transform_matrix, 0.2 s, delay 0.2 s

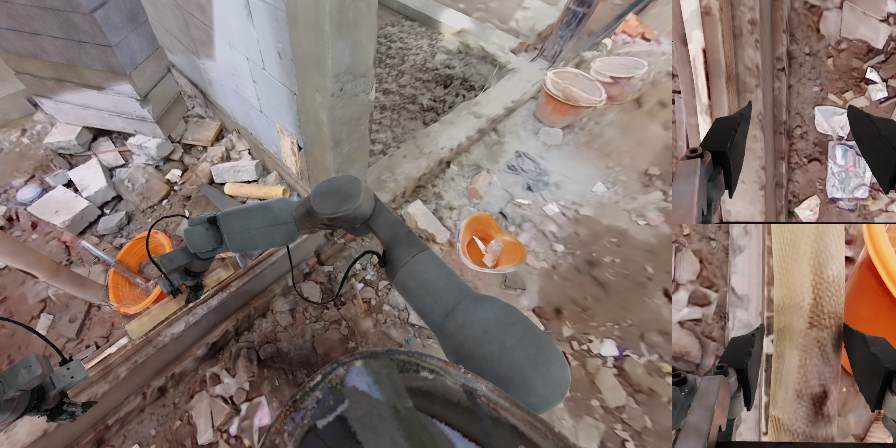R 634 120 350, 17 50 -85, 98 -2 19, 47. L 533 373 420, 10 -9 -99, -99 2 -10, 60. Camera 112 0 1235, 39 -36 -85, -67 -74 0
right matrix: -0.078 0.982 0.175 0.634 0.866 -0.020 0.500 0.120 0.494 0.190 -0.848 0.350; gripper: 0.047
left matrix: -0.032 -0.994 0.100 0.533 -0.996 0.023 -0.092 0.373 0.089 -0.103 -0.991 0.420; gripper: 0.060

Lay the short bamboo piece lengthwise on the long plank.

right matrix: -0.078 0.981 0.175 0.635 0.866 -0.021 0.500 0.119 0.494 0.191 -0.848 0.351; gripper: 0.066
left matrix: -0.033 -0.994 0.101 0.533 -0.995 0.024 -0.093 0.373 0.090 -0.104 -0.991 0.420
